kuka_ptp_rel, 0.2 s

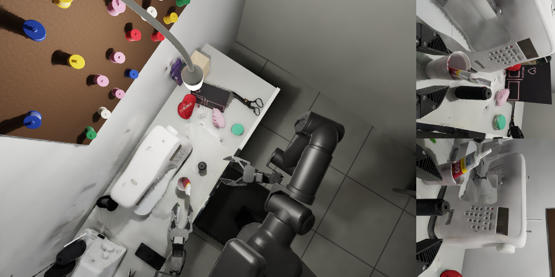R joints 47 -101 40 -136 -16 -47 -63, 247 -217 184, 88 40 -24, 41 -91 -1, 86. L joints -5 70 -32 -156 53 38 8, 294 27 180, 45 -73 -51, -87 -48 -8, 50. Camera 316 -211 1154, 6 -9 -99, -82 -57 0

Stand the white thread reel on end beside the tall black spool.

R: PTP_REL {A1 -0.21, A2 -1.02, A3 0.52, A4 0.58, A5 0.22, A6 -1.55, A7 -0.27}
R: GRIP(86.4)
L: GRIP(49.8)
